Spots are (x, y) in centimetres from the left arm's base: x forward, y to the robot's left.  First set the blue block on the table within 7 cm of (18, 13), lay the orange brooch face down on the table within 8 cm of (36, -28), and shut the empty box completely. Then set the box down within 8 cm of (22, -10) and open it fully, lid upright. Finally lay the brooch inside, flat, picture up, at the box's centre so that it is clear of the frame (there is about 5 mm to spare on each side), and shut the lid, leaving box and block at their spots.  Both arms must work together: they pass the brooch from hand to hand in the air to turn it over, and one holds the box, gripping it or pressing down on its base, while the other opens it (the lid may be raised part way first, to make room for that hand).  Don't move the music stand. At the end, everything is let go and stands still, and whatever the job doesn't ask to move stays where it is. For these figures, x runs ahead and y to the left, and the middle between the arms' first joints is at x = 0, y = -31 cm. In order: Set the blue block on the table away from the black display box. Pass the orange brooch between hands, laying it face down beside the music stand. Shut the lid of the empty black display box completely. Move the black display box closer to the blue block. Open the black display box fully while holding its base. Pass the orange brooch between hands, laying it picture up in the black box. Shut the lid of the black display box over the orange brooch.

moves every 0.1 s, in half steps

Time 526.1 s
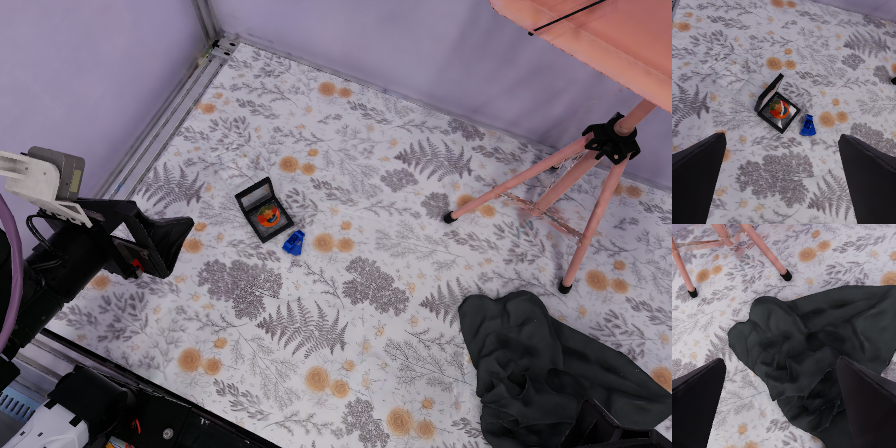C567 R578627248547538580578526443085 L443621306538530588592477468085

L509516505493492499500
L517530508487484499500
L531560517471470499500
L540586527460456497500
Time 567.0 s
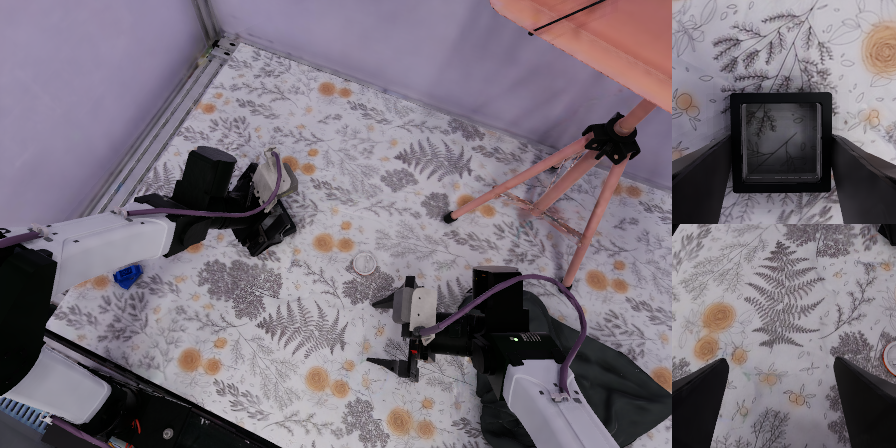C567 R511668277406532512513501599081 L469686329561571535551498414069

L497412462500472500490
L497420432504446498490
L496450402502426499490
L487490377496410500490
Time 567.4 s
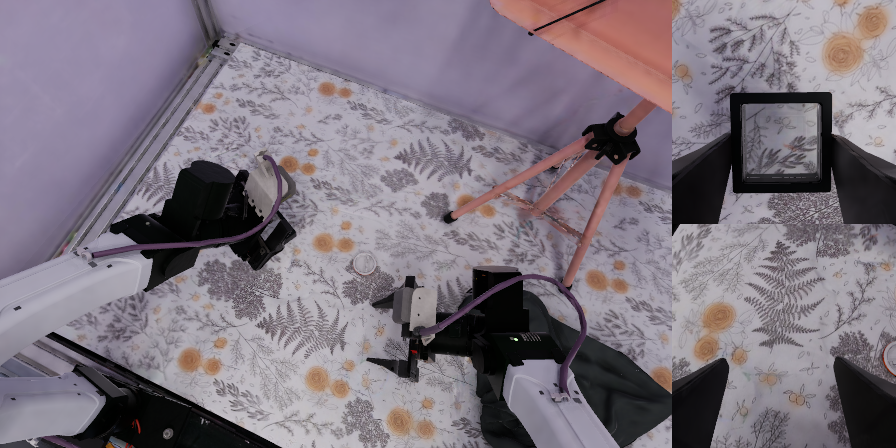C567 R511668277406532512513501599081 L470675317554570546565500424069

L477506384494398500490
L470502402497390499490
L463498412502386499490
L459510433504398498490
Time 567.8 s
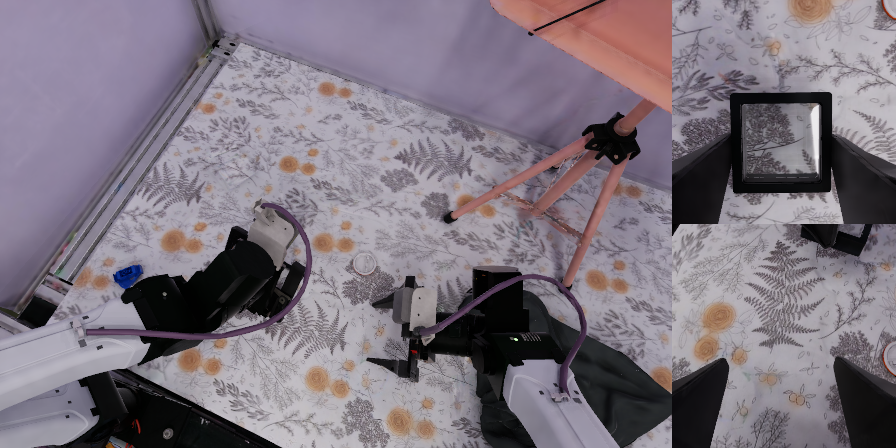C567 R511668277406532512513501599081 L472676297533574559588498453069

L452524449507408501490
L456536484511432500490
L464548502512450502490
L473542514513470501490
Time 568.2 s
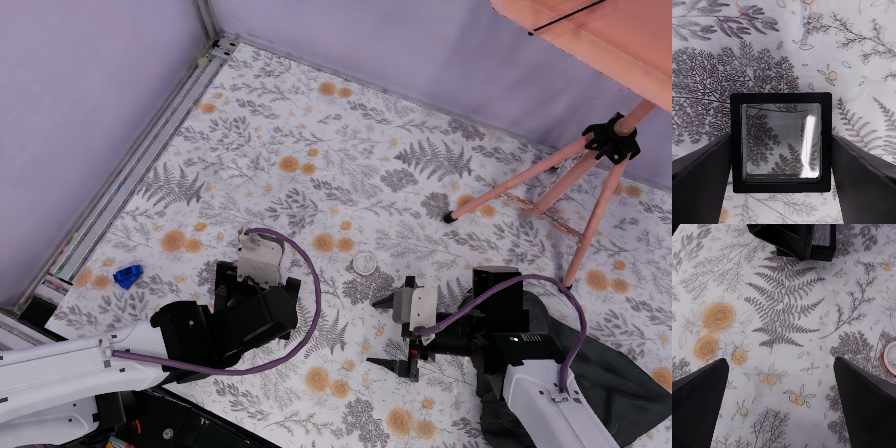C567 R511668277406532512513501599081 L468683291514575564598500480069

L482534514513480501490
L494512516516488497490
L495502515514490498490
L492502508511492500490
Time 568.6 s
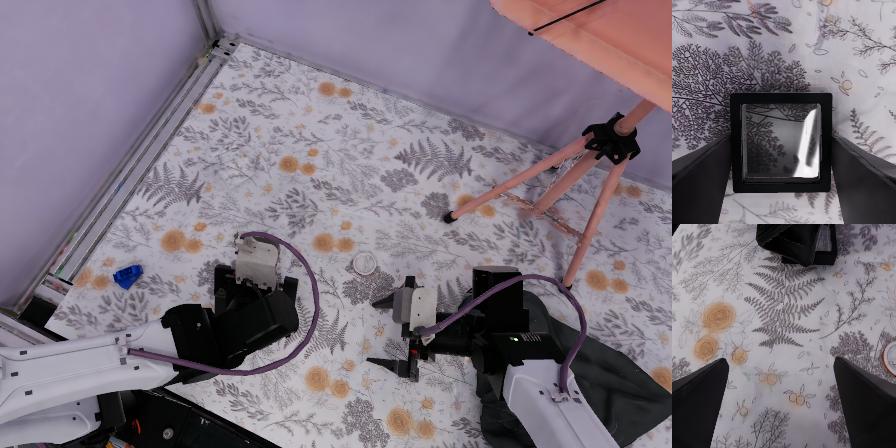C567 R511668277406532512513501599081 L468686292512573567599499484069

L492502506510494502490
L491502504508494503490
L491502504508496503490
L491502504508496503490
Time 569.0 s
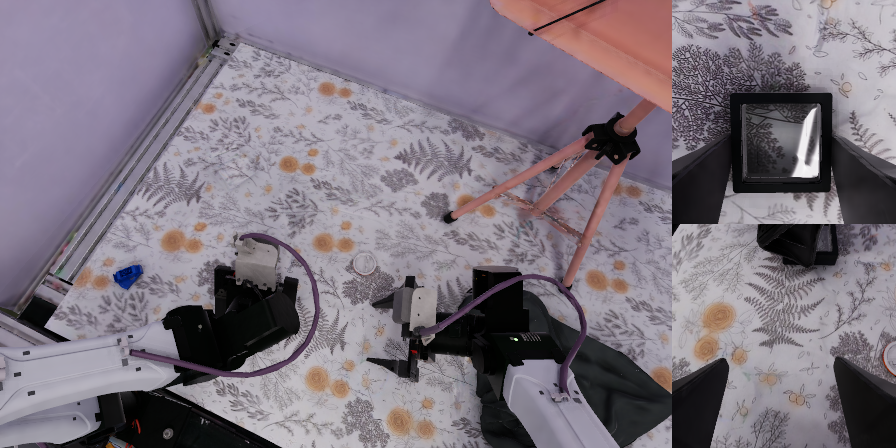C567 R511668277406532512513501599081 L468686293511572568599498485069

L491502504505496502490
L493500503
L494500502
L494500500
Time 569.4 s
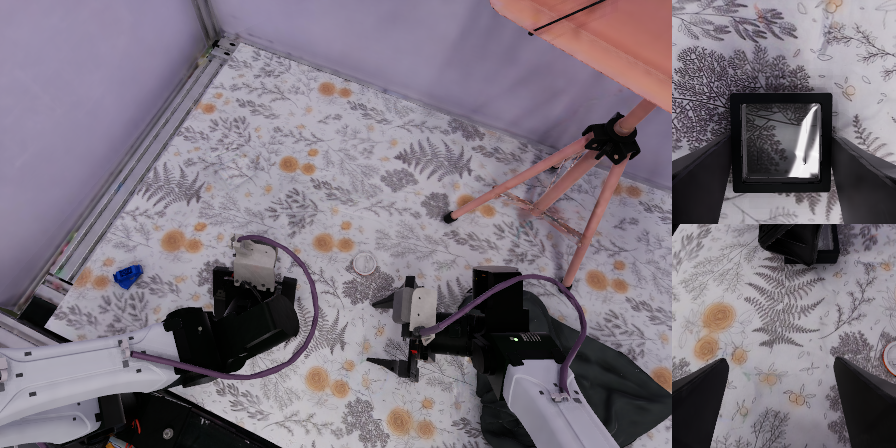C567 R511668277406532512513501599081 L468686293510571570599499487069

L496502500
L496502500
hold
hold
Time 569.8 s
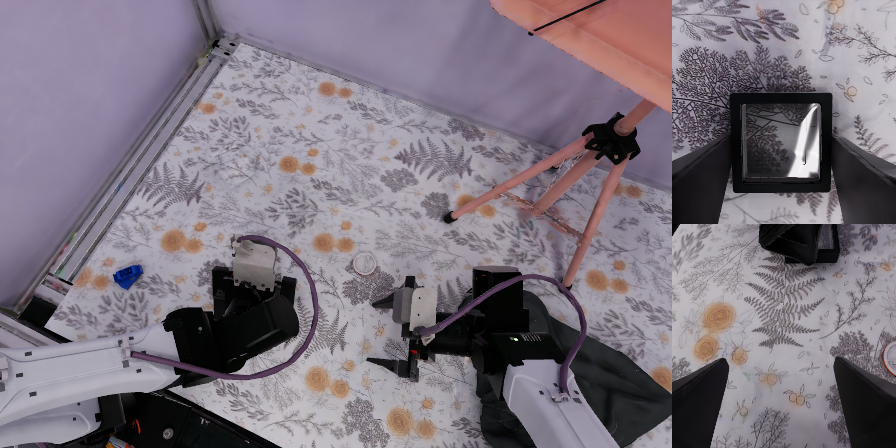C567 R511668277406532512513501599081 L467686293510571570599499487069

L497500499499500503516
L497500499499500503516
L497500499499500503514
hold
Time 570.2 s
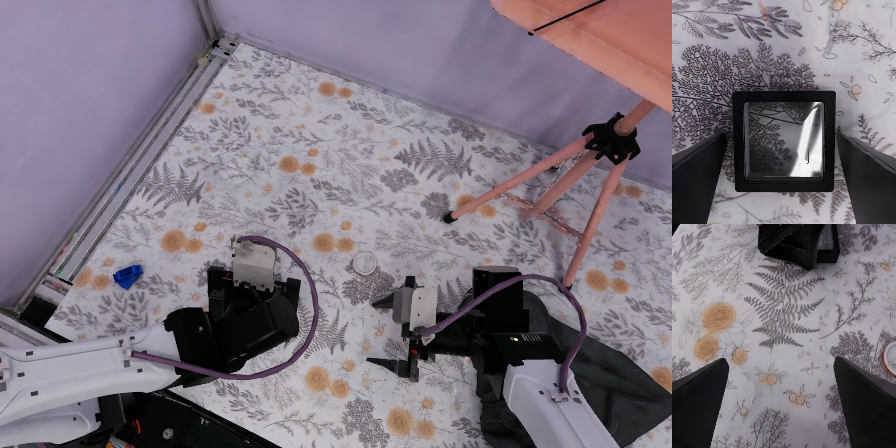C567 R511668277406532512513501599081 L467686293509571570599500487083

hold
L503498501
L503498501
L503472501
L503448501
L503414501500506500500
